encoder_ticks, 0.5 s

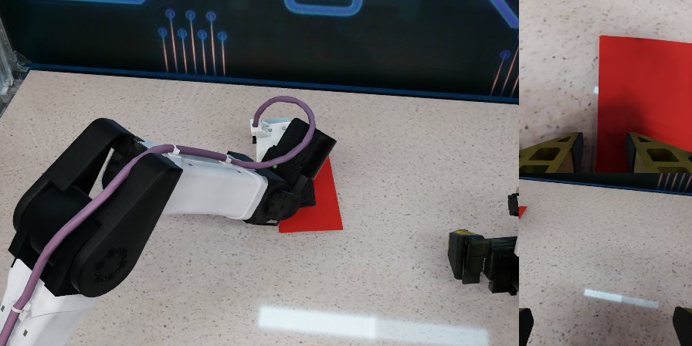R joints 6 85 24 37 -4 -4, 384 -254 90, 89 16 -42, 19 -98 3, 93. L joints -35 134 91 -5 -29 -38, 513 44 15, 75 7 -65, 18 -98 11, 30. Camera -119 0 705, 68 8 -73, 12 -99 0
2117,3019,2316,2470,2006,2008,93,1650,3573,3079,1991,1719,1618,30

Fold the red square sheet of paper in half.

2117,3019,2316,2470,2006,2008,93,1675,3409,3038,1883,1753,1644,87
